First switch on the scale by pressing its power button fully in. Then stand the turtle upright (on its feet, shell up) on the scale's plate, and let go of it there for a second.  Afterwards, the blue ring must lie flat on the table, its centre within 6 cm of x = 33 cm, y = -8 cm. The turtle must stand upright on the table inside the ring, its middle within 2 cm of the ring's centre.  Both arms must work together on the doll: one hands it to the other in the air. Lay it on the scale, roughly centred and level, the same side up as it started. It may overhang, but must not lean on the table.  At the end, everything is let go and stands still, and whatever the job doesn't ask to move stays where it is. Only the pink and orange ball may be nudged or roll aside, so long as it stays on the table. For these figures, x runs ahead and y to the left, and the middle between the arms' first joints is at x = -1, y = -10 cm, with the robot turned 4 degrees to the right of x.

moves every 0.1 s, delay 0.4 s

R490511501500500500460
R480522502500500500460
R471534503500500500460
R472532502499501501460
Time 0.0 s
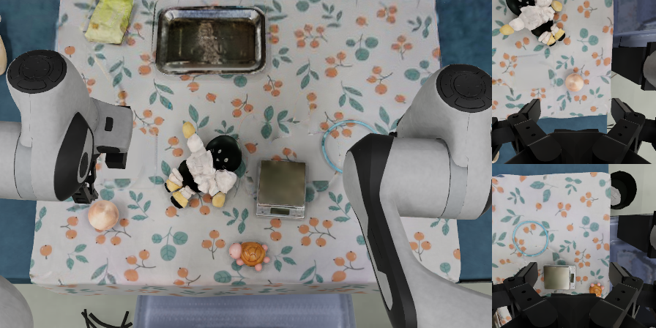C570 R561743328501600502495502400085e554660209 L434746330498600497495497400085e428660214

R470536502499502501460
R469538503499502502460
R466541505499502502475
R472535503499502502490
R471536503498502502500
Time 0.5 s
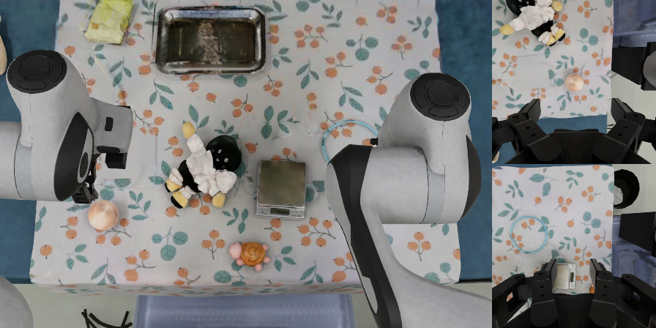C570 R555749328502600503496503400033e554659210 L434746330498600497495497400085e428660214

R469537504498502502500
R466541504499502502500
R472534503499502502499
R471536502498502502499
R470537502498503502499
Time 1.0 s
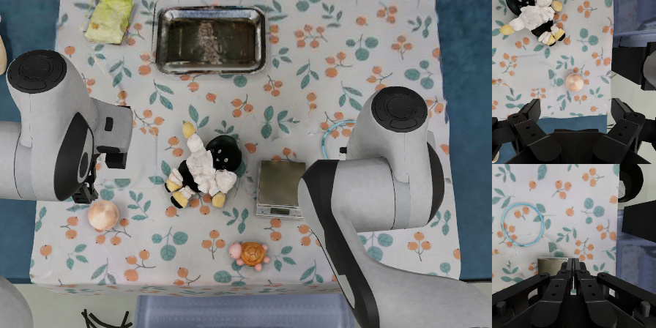C570 R547759329502600503496503400001e554657214 L434746330498600497495497400085e428660214

R465541503498503502499
R471535502498502502499
R470537501498502502499
R469539502498502502499
R466542502499503502499
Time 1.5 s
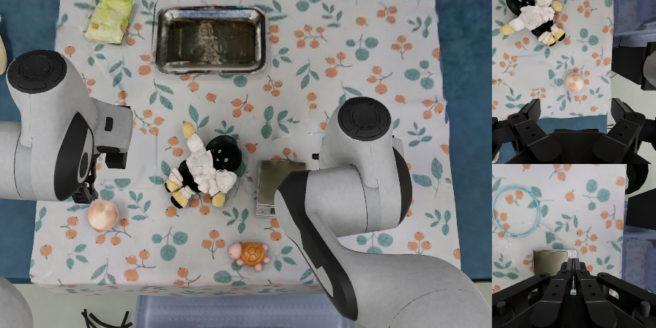C570 R536770330502600502496503400001e553654224 L434746330498600497495497400085e428660214

R472535501498503501499
R470537501498503502499
R469537502498502502499
R465540504498502502499
R470533504
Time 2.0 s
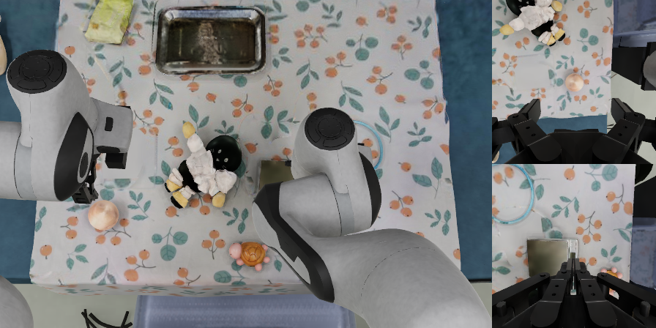C570 R526781331501600502495502400001e551652236 L434746330498600497495497400085e428660214

R471536505
R473536506
R475535506
R477534504
R482527503
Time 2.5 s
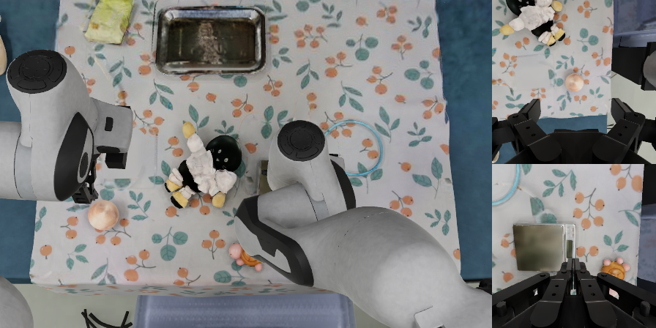C570 R517792331500600501494501400001e548652249 L434746330498600497495497400085e428660214

R486524503
R490521503
R492519503
R493518503
R493518503
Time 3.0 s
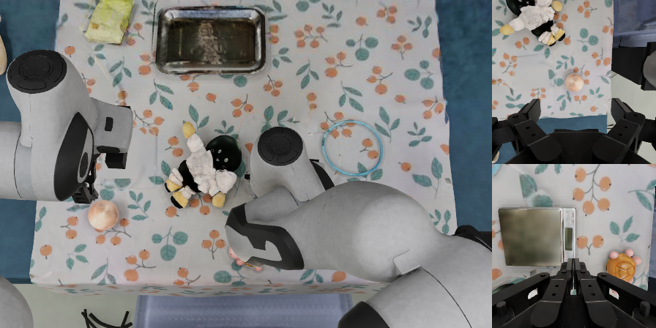C570 R510801331500600500494500400001e546654262 L434746330498600497495497400085e428660214

R494518503
R494518503
R495517502
R496514502
R497511502
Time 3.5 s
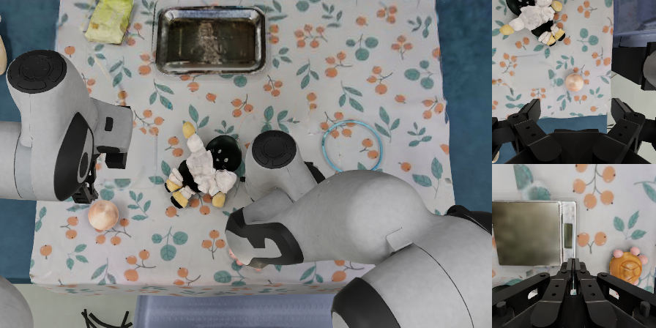C570 R508806332500600500494500400001e545656268 L434746330498600497495497400085e428660214

R497509503
R497507503
R497506502
R498505501
R499503501
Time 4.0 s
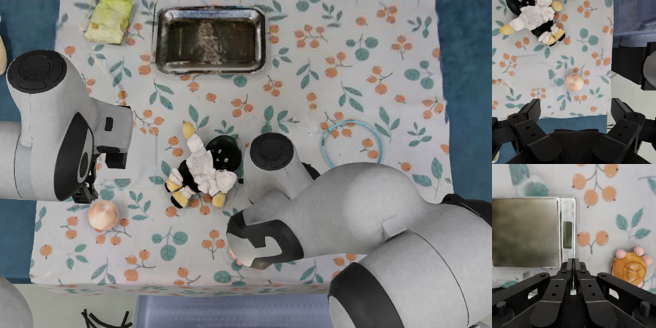C570 R507809332500600500494500400001e545657272 L434746330498600497495497400085e428660214

hold
hold
hold
hold
hold
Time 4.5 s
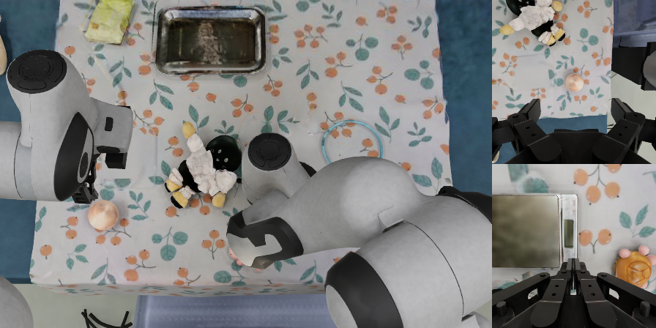C570 R506811332500600500493500400001e544658274 L434746330498600497495497400085e428660214

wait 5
R500503500
R500507501
R500510502
R499513502
R499513501
R498513500
R498512501
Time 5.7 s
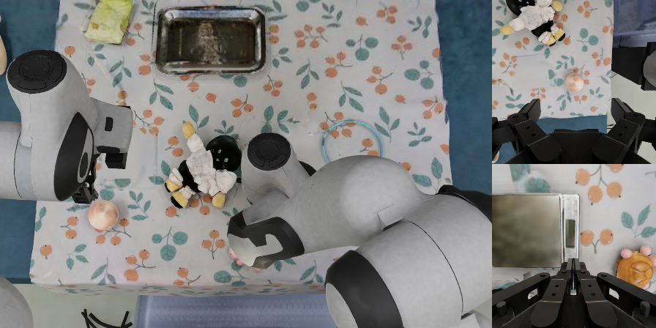C570 R506811333500600500493500400001e544659275 L434746330498600497495497400085e428660214

R498511501
R498511502
R498511502
R497511502
R497510502
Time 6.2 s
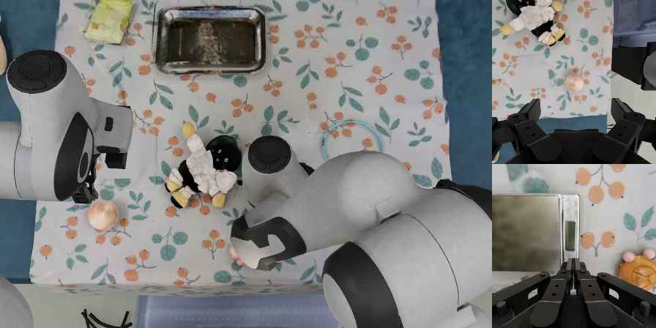C570 R507813333500600501493501400001e544660277 L434746330498600497495497400085e428660214

R497508502
R498507502
R498506502
R498506502
R498505502
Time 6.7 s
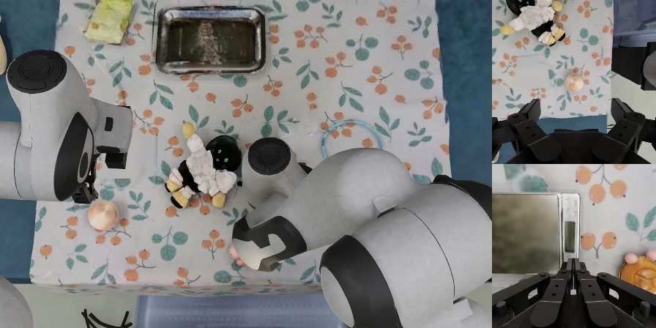C570 R507815333500600501493501400001e543660279 L434746330498600497495497400085e428660214

R499504501
R499503501
R499503500
R499503500
R499503500
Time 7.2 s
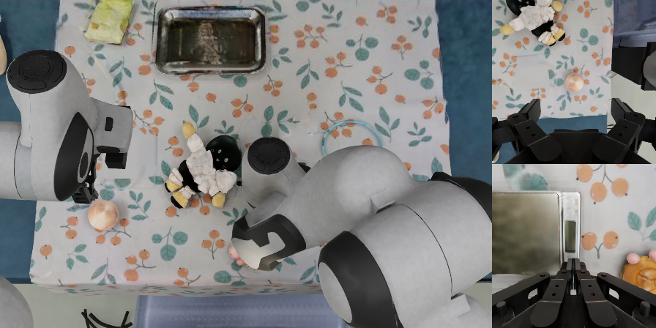C570 R506816333500600500493500400001e543661280 L434746330498600497495497400085e428660214

R499503500
R499503500
R499503500
R499503500
R499503500
R499503500
R499496500
R499490500
R498482496
R498474492499502500499
R497470478499506500540
R499466467499509499540
R501470456500512498540
R504475451500513498540
R507480456500511497540
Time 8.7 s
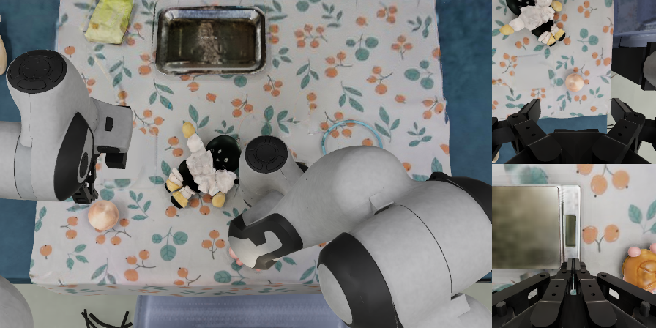C570 R505815333499600500492500400001e543661280 L434746330498600497495497400085e428660214

R508486461501510498528
R509490468501509498515
R508492472501508498500
R507493475501507499500
R507493479502506499500
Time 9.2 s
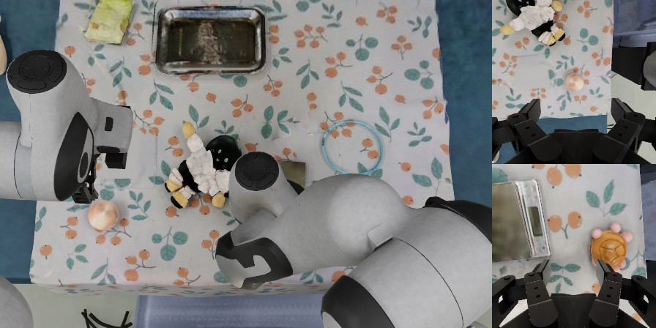C570 R500810322498600499479499402062e542657270 L434746330498600497495497400085e428660214

R507492481502506499500
R508492483502505499500
R508492483502505499500
R508492484502504499500
R508491486502503499500
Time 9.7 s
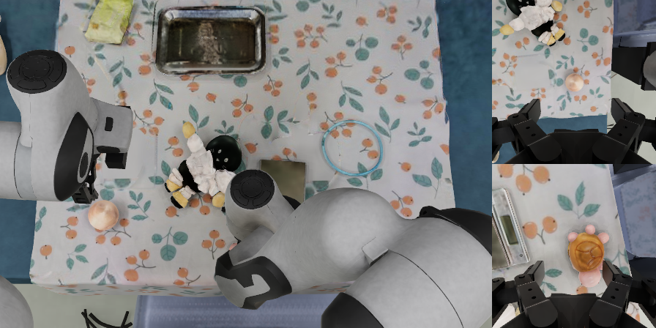C570 R499811315500600498472498404070e541656267 L434746330498600497495497400085e428660214

R509490489502502499500
R509489491503502499500
R510489493503502499500
R510489493503502499500
R511489493
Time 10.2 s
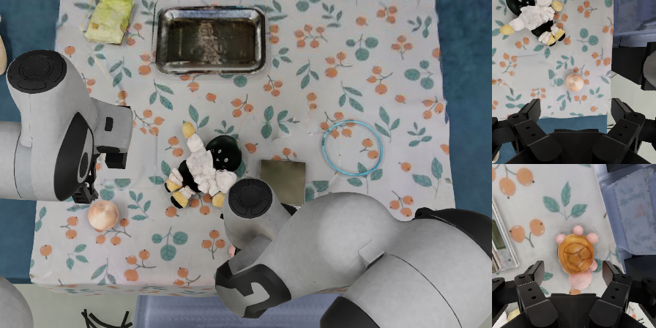C570 R498812312500600498468498405070e541656267 L434746330498600497495497400085e428660214

R509489495
R507488499
R503489504503500500500
R501491506
R499495506
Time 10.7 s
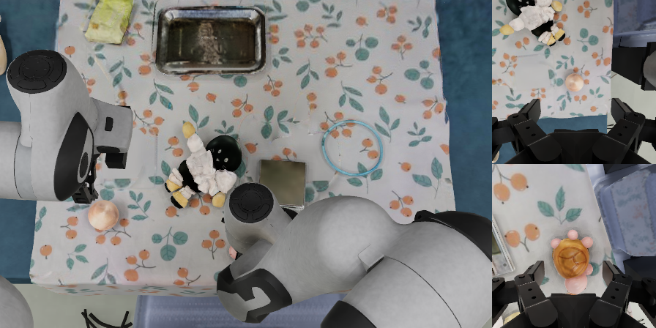C570 R499813310500600497467498406070e541656266 L434746330498600497495497400085e428660214

R499499503
R500502501
R500503500
R500503500
R500503500
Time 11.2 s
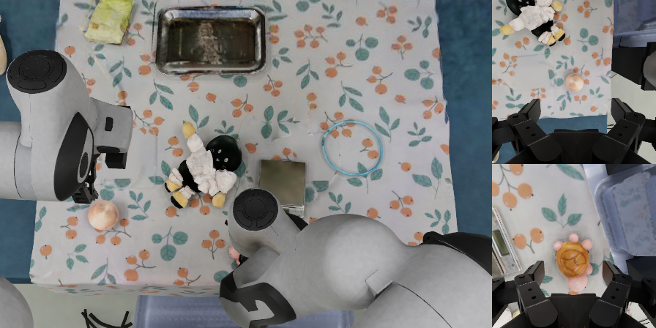C570 R501809310500600501466501406070e542654259 L434746330498600497495497400085e428660214

R499503500
R499503501
R498503501
R498502502
R498502502
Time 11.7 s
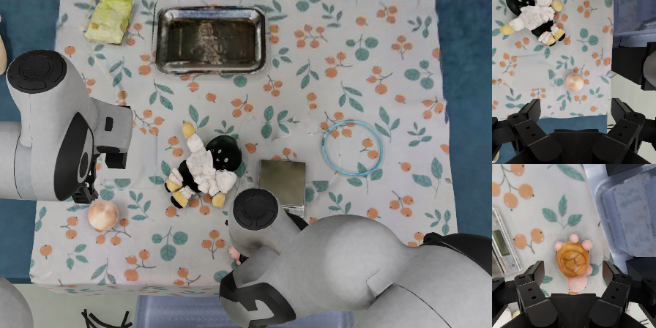C570 R501809310500600501466501406070e542654259 L434746330498600497495497400085e428660214

R498502501
R497503501
R498503500
R498502500
hold
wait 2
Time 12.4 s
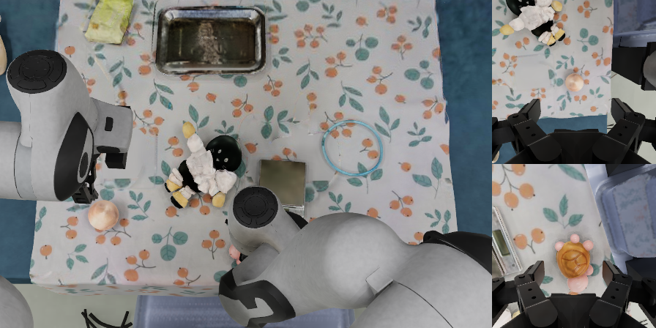C570 R501809310501600500467501406070e542654260 L434746330498600497495497400085e428660214

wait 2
R501513501
R501527501
R500531501
R498531500499502502500
R495522499498502502500
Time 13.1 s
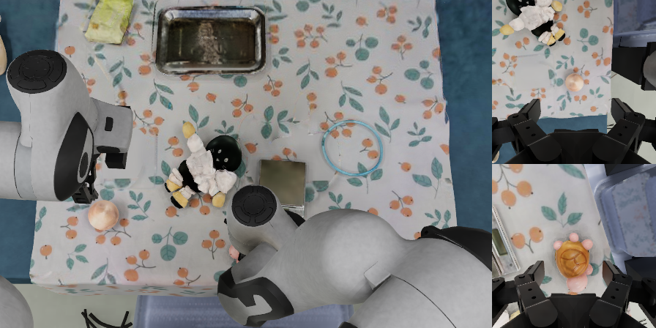C570 R501810310500600500466500406070e542655261 L434746330498600497495497400085e428660214

R493512499
R492504500
R493500500
R495499500
R495499499
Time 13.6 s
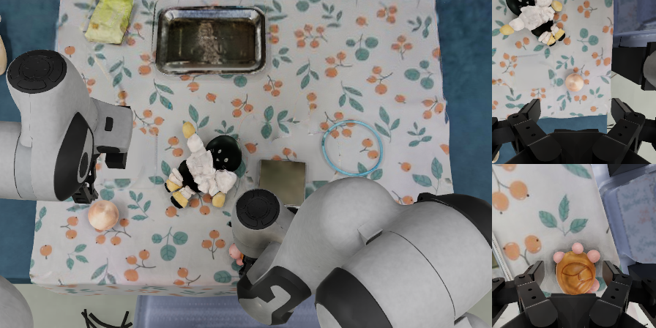C570 R503818310501600499467499406070e541658273 L434746330498600497495497400085e428660214

R497499499502500501460
R498499499501500500460
R500500499501500500460
R501500499500501500460
R502500499500500500460
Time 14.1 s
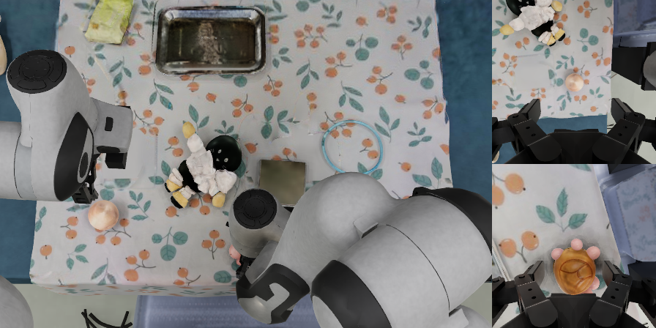C570 R501819310500600499467499406069e540659274 L434746330498600497495497400085e428660214

R502500499500500500460
R502500499500500500460
hold
hold
hold
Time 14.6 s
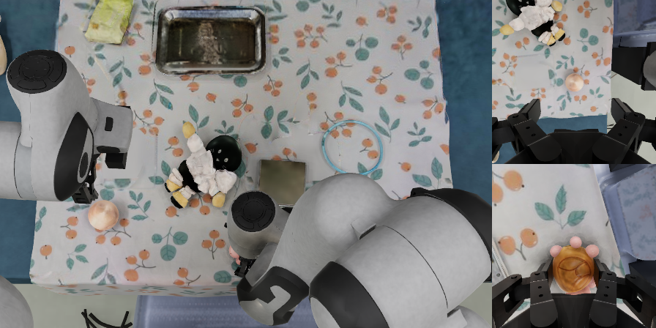C570 R500819310500600500466500406046e539659274 L434746330498600497495497400085e428660214

hold
R502493501 L507513503500494497500
R503487503 L513526507500489495500
R504484504 L516532507500487494500
R507480510500498499490 L519542508500484492500
R512477516501496499490 L522546509499482492500
R513478517501496498490 L520542508499484493500
R516479524501494498490 L522543509499484493500
R518481530500492498490 L524544510500482492500
R515483530500493498490 L523539508501484493500
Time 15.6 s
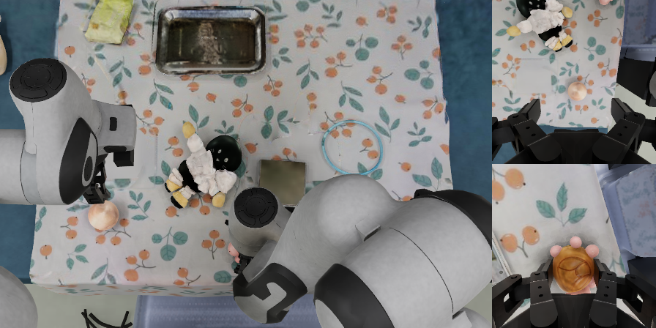C570 R500817311498600499466499406046e541659273 L437753332504600499506499400085e428659217

R516485536500492499490 L523542507501484493500
R516486540499491499490 L524543508501483493500
R516488538499491499490 L522540507501484493500
R517491542499490499490 L523542507501483493500
R516494544498490500490 L523544508501483493500
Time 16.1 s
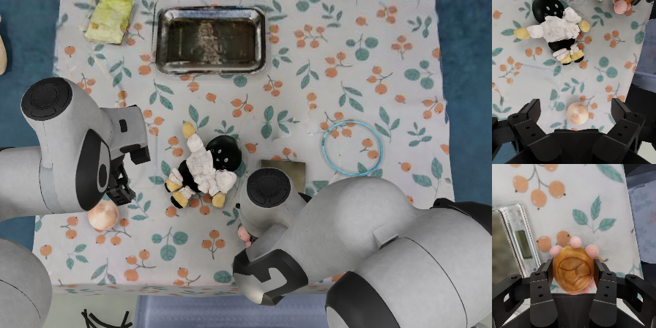C570 R506813320499600501473500404046e544657271 L444767336513599503525500403085e429655226

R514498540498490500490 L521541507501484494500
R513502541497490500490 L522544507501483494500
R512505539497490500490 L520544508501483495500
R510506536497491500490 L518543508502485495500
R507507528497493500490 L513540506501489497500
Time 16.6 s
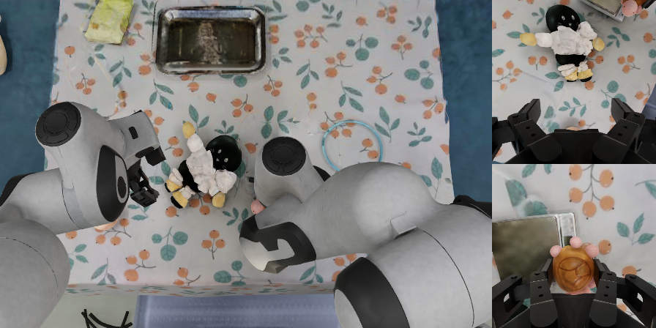C570 R512810332500600503482503402046e546657272 L450778339521597511542501409085e429653235

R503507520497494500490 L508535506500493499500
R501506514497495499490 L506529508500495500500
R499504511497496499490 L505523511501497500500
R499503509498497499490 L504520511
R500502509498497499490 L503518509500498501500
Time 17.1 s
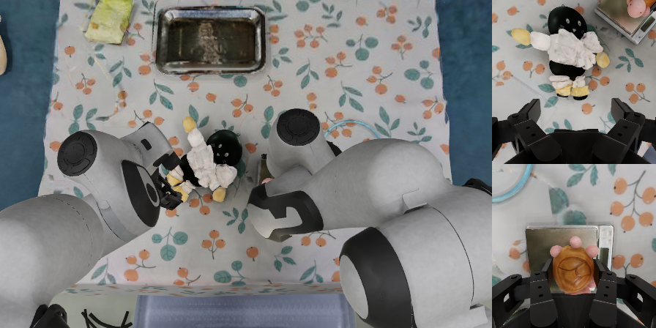C570 R518810345499600502491502400046e549660278 L458792341526594519560500420085e431652253

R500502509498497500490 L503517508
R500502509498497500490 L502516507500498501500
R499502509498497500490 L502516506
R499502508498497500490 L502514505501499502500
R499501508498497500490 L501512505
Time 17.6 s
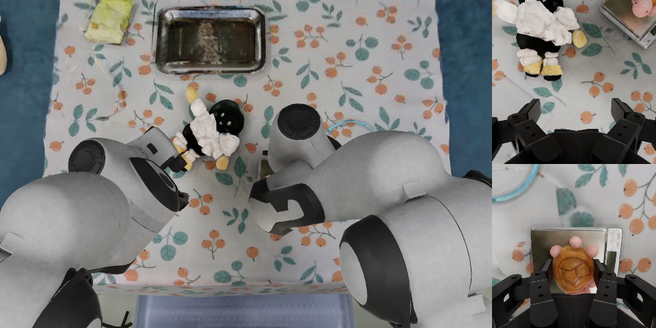C570 R518812347500600502493502400046e549661281 L460798343527594521563499423085e435653263

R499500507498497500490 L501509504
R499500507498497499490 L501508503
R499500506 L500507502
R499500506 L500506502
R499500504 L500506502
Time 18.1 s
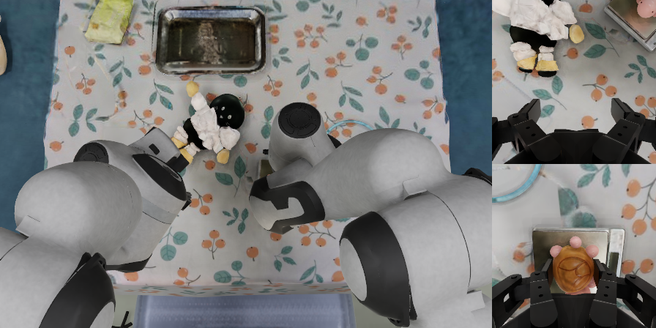C570 R518812348499600501493501400046e549661282 L461801344527594522565499424085e438654268

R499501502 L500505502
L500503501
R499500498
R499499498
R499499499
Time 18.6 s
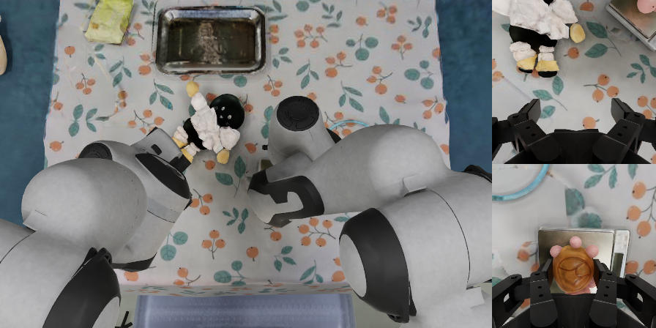C570 R518812350500600500496500400046e549662283 L461802344526594523565500424085e439654269

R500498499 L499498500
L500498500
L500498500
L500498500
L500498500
